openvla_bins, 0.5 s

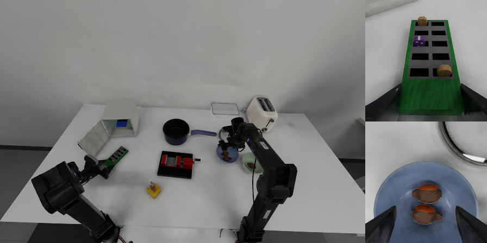R 265 154 870, -8 48 87, 98 -13 16, 62. L -423 243 862, 43 -19 88, 86 40 -33, 58. Camera 824, 3 -68 -73

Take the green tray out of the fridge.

128 128 128 128 128 128 177 128 128 128 128 128 128 135
